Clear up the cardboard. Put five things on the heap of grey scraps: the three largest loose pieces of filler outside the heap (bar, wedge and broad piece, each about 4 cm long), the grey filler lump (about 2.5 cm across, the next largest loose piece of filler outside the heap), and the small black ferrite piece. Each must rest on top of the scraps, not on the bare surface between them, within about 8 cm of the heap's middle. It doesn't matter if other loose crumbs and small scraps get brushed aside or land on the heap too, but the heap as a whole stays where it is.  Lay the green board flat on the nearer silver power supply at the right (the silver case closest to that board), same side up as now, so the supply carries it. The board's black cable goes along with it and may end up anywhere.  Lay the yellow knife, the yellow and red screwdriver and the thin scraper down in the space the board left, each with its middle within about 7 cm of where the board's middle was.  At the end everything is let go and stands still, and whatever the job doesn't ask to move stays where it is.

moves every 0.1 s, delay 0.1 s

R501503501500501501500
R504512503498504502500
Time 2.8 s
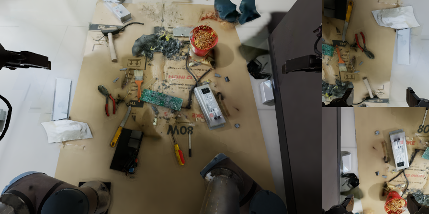C566 R593593318500589545400500500088 L408592323499589546400498501088

R509526506496508504500
R514543510494513507500
R517561512491518509500
R519578513489523511500
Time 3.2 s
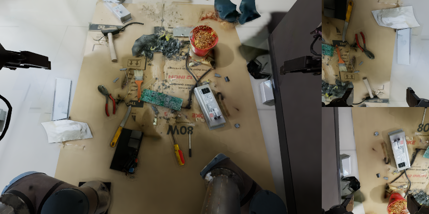C566 R594599319500590543400497506088 L408592323499589546400498501088

R518594512487527512500
R516607509485531512500
R512617504484534512500
R506623497483536511500
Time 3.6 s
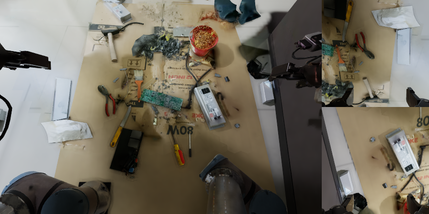C566 R599620322499594534405488528088 L408592323499589546400498501088

R500626490482538510500
R494625482482538508500
R489620475482538506500
R485612468483536504500
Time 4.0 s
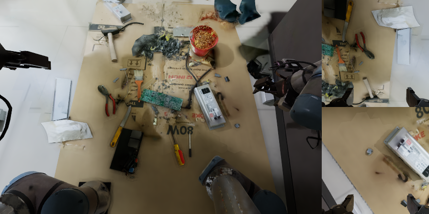C566 R600649321498598520419487558088 L408592323499589546400498501088

R482601464484534503500
R481589462486530501500
R481574464488526500500
R484559468490521500500
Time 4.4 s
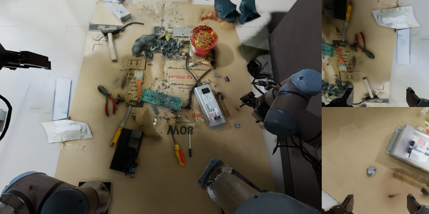C566 R596675313499600507440494579088 L408592323499589546400498501088

R488542476493516500500
R492526484495510500500
R495515490497506500500
R497508495499503500500
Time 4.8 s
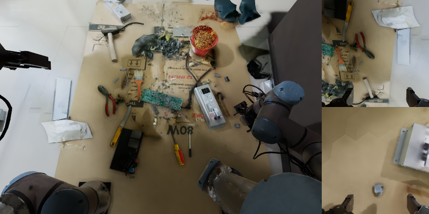C566 R593686307500600501452499588088 L408592323499589546400498501088

R498504497
R499502499
hold
hold
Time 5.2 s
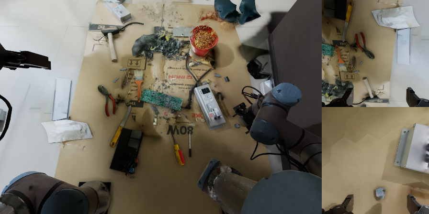C566 R592687306500600500454500589088 L408592323499589546400498501088

hold
hold
R500503502500504500468
R499506504500508500468
R499508504500507500460
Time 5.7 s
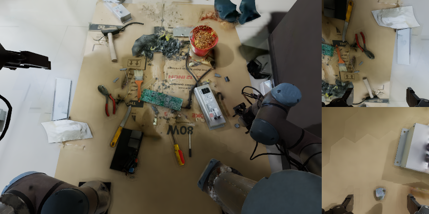C566 R592688306500600500455500589088 L408592323499589546400498501088

R499509503500506500460
R500509502500503500464
R500508501500502500478
R500508501500501500489
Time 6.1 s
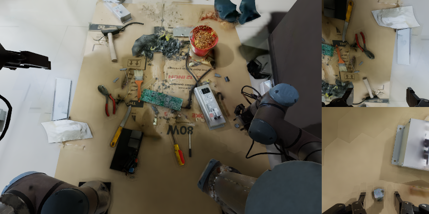C566 R592690307500600500459500591048 L408592323499589546400498501088

R500507500500500500491
R500506500
R500506500
R500506500
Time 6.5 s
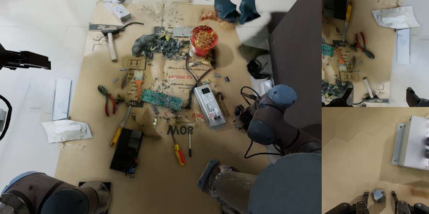C566 R592691307500600500460500592039 L408592323499589546400498501088

R500506500
R500506500
R500506500
R500505500
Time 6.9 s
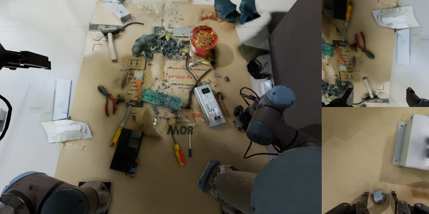C566 R592693307500600500460500591039 L408592323499589546400498501088

R500505500
R500504500
R500504500
R500503500
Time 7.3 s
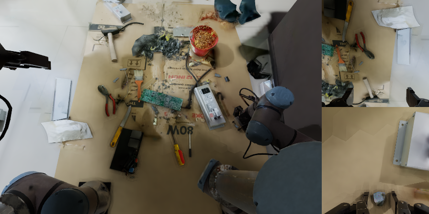C566 R592694307500600500460500591039 L408592323499589546400498501088

R500500500
hold
R500499500
R500498499
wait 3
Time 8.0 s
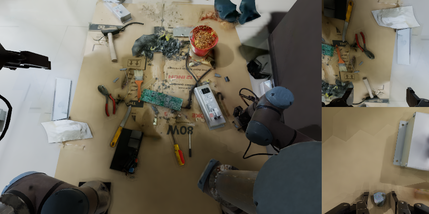C566 R592694307500600500460500591039 L408592323499589546400498501088

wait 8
R499500500
hold
hold
hold
hold
hold
R500500500500500500461
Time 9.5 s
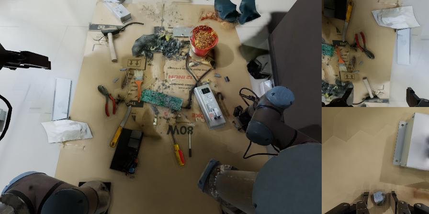C566 R592694307500600500459500591039 L408592323499589546400498501088

R500500500500500500461
R500500500500500500461
hold
R500500500500500500474
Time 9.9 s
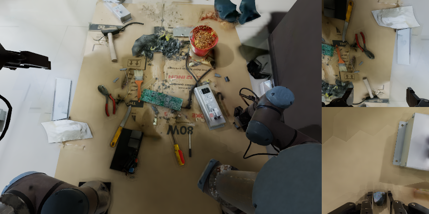C566 R592694307500600500459500591022 L408592323499589546400498501088

R501500500500500500483
R501500500500500500483
R501500500500500500483
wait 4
R500492500
R499485500
R496471501
R493459501
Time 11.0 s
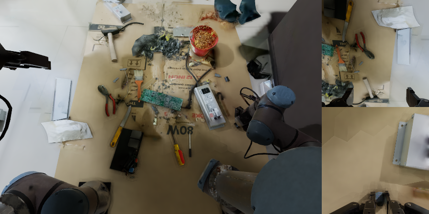C566 R592692307500600500459500591017 L408592323499589546400498501088

R481451503
R469445505
R455442507
R445441509
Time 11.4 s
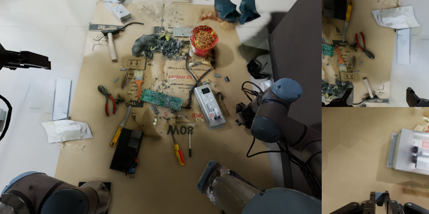C566 R589681308500600500459500591017 L408592323499589546400498501088

R435440510
R428440511
R442454508
R459469505
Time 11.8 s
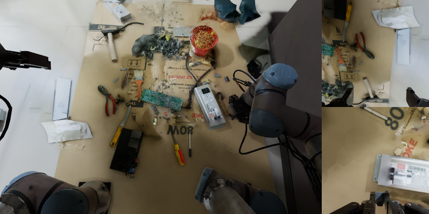C566 R575667311500600500459500591017 L408592323499589546400498501088

R476482502
R488491501
R494496500
R497498500
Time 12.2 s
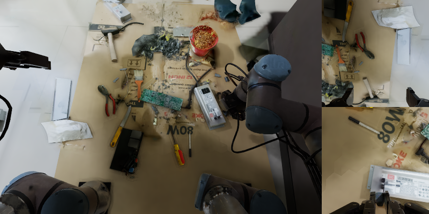C566 R567662312500600500459500591017 L408592323499589546400498501088

R498499500
hold
hold
hold
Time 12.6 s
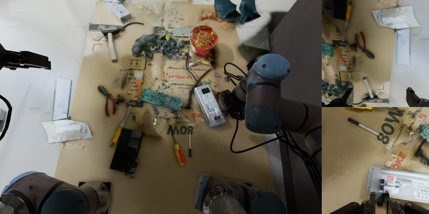C566 R566661312500600500459500591017 L408592323499589546400498501088

hold
R501500503
R501496511
R500490525501499500490
R499484542
R496478561502497500490
R493474579503496500490
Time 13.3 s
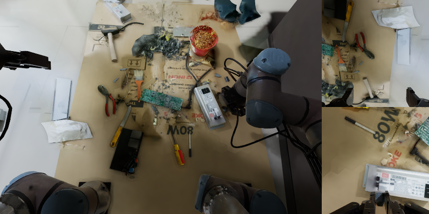C566 R566659317500600501459499591017 L408592323499589546400498501088

R489473596504496500490
R483474610504495500490
R475478623505495500490
R479485598504496500490
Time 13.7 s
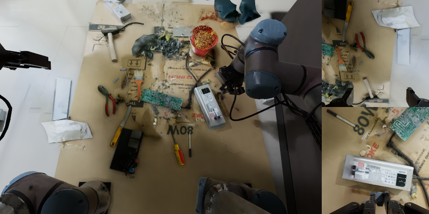C566 R565652339500600504456496590017 L408592323499589546400498501088

R472491605504495500490
R464497611504495500490
R453504624505494500490
R459506600504495501490
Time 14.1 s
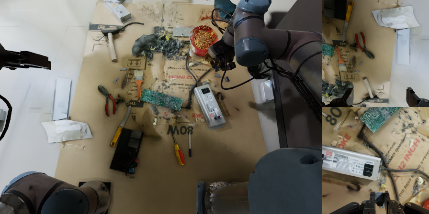C566 R559649365500600508452493588017 L408592323499589546400498501088

R451514603504495501490
R442522605504494501490
R431530611505494501490
R443527587504495501490
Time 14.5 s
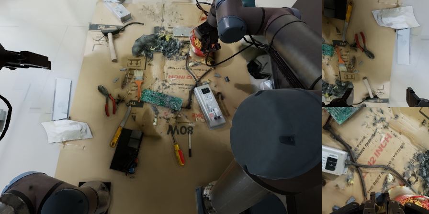C566 R548651391499599511448490585017 L408592323499589546400498501088

R436534585504495501490
R431540581504495502490
R424547580504494502490
R419553576504494502490
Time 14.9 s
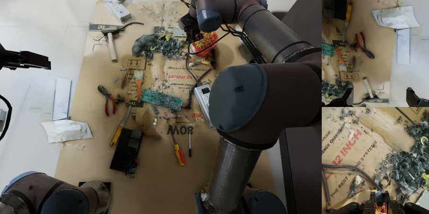C566 R533658414497599515445486582017 L408592323499589546400498501088

R420555567504495502490
R425554555503495502490
R434549544503496502490
R446542533502497501490
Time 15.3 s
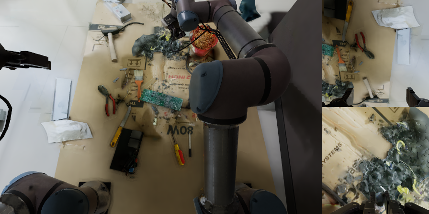C566 R514670431495598518441482579017 L408592323499589546400498501088

R460532522502498501490
R474522513
R485514507
R492508503
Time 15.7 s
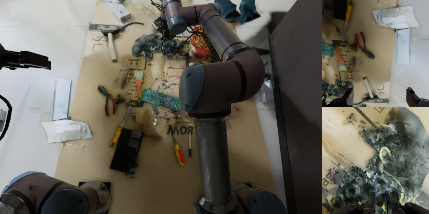C566 R504678437493598520440480577017 L408592323499589546400498501088

R496505502
R498504501
R499503500
R500502500
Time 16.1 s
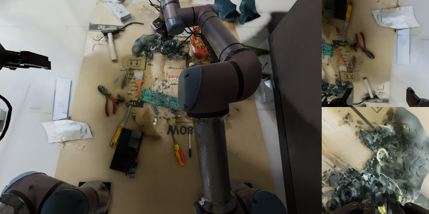C566 R502679438493598520440480577017 L408592323499589546400498501088

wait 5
R500504500
R500507500
R500511500
R500513500
R500514500
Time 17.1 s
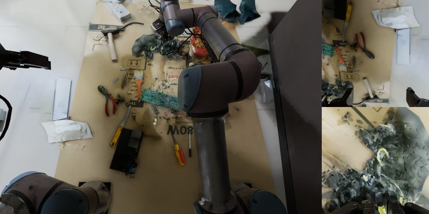C566 R502681438493598520440480577017 L408592323499589546400498501088

R500514500
R500513500
R500512500
R500509500500500500514
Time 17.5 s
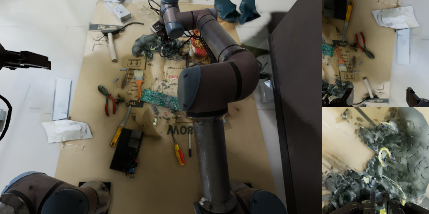C566 R502684438493598520440480577017 L408592323499589546400498501088

R500506500500500500514
R500504500500500500514
R500502499500500500514
R500501499500500500509
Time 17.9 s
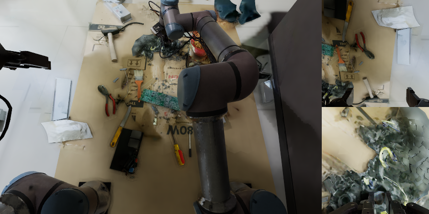C566 R502686438493598520440480577026 L408592323499589546400498501088

hold
hold
hold
hold
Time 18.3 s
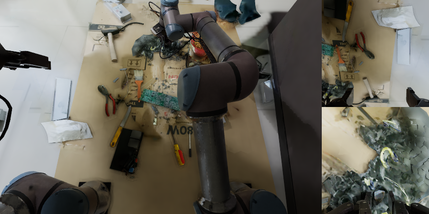C566 R502687438493598520440480577031 L408592323499589546400498501088

R500498501
R500498501
R500498501
R500490501
R500483501
R503466496500500500506
R505450491500500500506
R513438478500500500514
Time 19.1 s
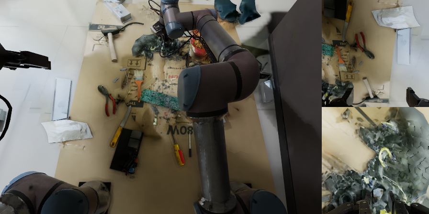C566 R502683438493598520440480577031 L408592323499589546400498501088

R520430467500500500514
R523436461499500500513
R524444460499500500511
R523452461499500500509
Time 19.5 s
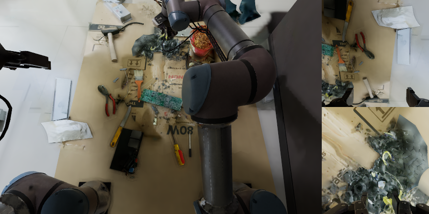C566 R506667431493598520440480577044 L408592323499589546400498501088

R523457462500500500507
R523460461500500500508
R523461460500500500508
R524462459500500500508
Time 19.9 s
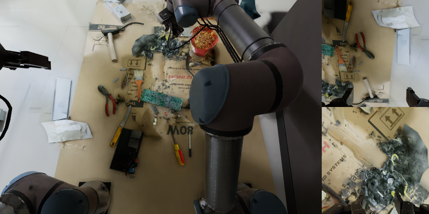C566 R511656422493598520440481577052 L408592323499589546400498501088

R524462459500500500507
R525463457500500500508
R526463455500500500507
R527463454500500500508
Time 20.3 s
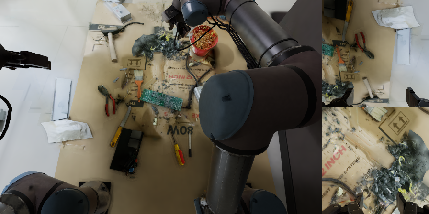C566 R516646412493598520440480577059 L408592323499589546400498501088

R528463453500500500508
R521472464
R515482475
R509490486
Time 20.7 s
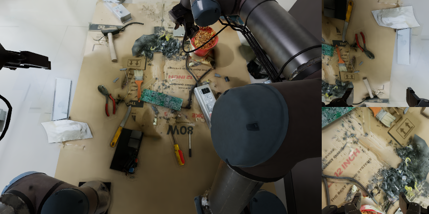C566 R522638402494598520440480577066 L408592323499589546400498501088

R505496493
R502499496
R501500498
hold
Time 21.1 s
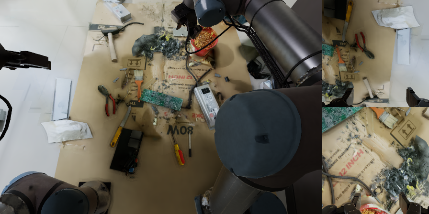C566 R524636399494598520440480577067 L408592323499589546400498501088

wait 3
R505505501499502500500
R518517501498509501500
R537534501495519501500
R560555499493530502500
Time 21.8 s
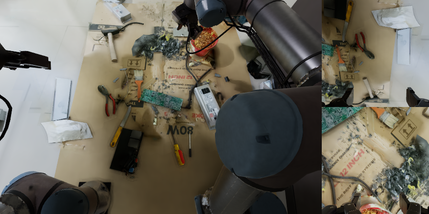C566 R525637399494598519442481579067 L408592323499589546400498501088

R580574495491541502500
R596588488489550503500
R578572488491541502500
R583576480491545502500
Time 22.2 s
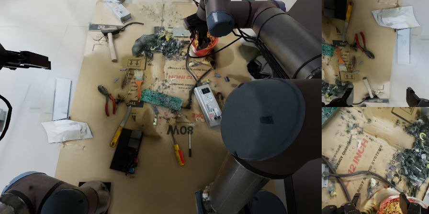C566 R542652398497599514468486594067 L408592323499589546400498501088

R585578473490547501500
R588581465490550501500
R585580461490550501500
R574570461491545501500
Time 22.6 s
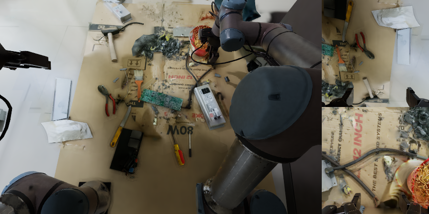C566 R563670392499600507507493600067 L408592323499589546400498501088

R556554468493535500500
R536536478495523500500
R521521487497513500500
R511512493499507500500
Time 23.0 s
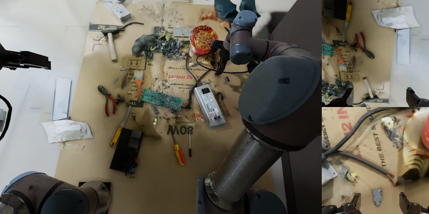C566 R577684384500600501537499593067 L408592323499589546400498501088

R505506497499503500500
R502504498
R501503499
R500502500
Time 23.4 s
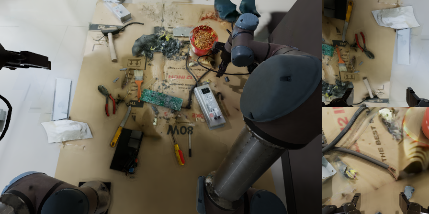C566 R579686382500600500541500591067 L408592323499589546400498501088

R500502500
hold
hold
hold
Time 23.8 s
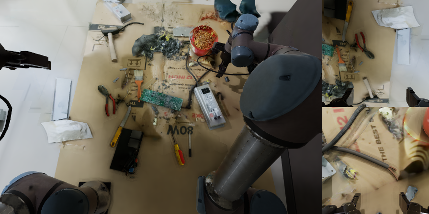C566 R579687382500600499541501591067 L408592323499589546400498501088

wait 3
R500499501501498500500
R500499501501496500500
R501498501501492500500
R501498502501489500500
R501497502501486501500
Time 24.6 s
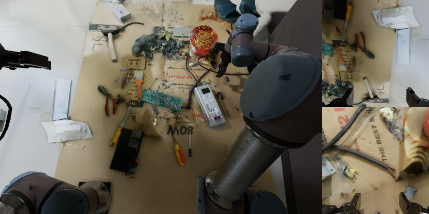C566 R579686382500600500538500592067 L408592323499589546400498501088

R502497503501483501500
R502496505502480501500
R503495506502477501500
R503495506502474501500
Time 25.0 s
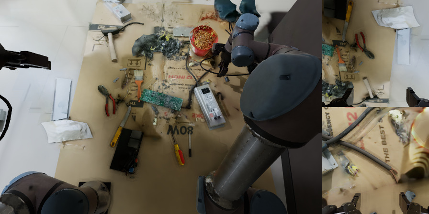C566 R579686383499600501525500597067 L408592323499589546400498501088

R503495507503471501500
R504494507503469501500
R504494507503466501500
R504494508504464500500
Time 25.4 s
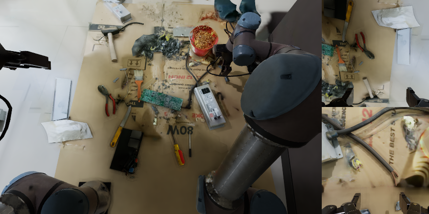C566 R580685384498600502501498600067 L408592323499589546400498501088

R504493509504463500500
R504493509504461500500
R505493509504460500500
R505493509505459500500
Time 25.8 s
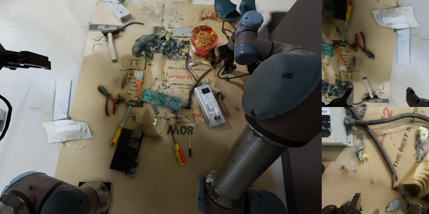C566 R580684386497600504470495595067 L408592323499589546400498501088

R505493509505458500500
R505493509505457499500
R505492510505456499500
R505492510506456499500
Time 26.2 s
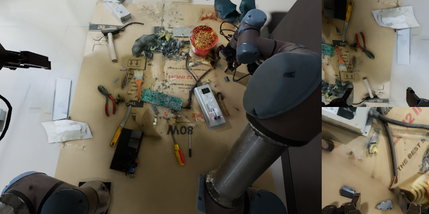C566 R581682388495600506439492579067 L408592323499589546400498501088

R505492510506456499500
R504493509506456499500
R504493509506456498500
R504493509506457498500
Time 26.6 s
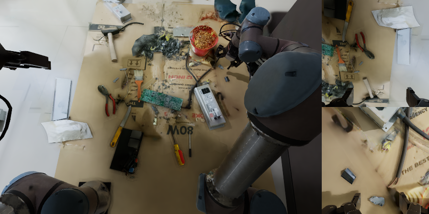C566 R582681391493599509415490551067 L408592323499589546400498501088

R505493509506457498500
R505493509507458497500
R505493509506459497500
R504494508506461497500
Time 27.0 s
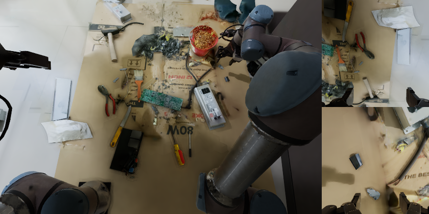C566 R583679393491599511402490516067 L408592323499589546400498501088

R504494508506462497500
R504494507506464497500
R504495507506466498500
R504495507506468498500
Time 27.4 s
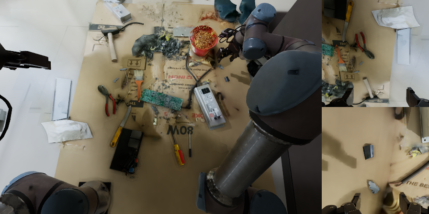C566 R584677395490599513402492484067 L408592323499589546400498501088

R504495506506470498500
R504496506505472497500
R504496505505475497500
R503496505504478498500
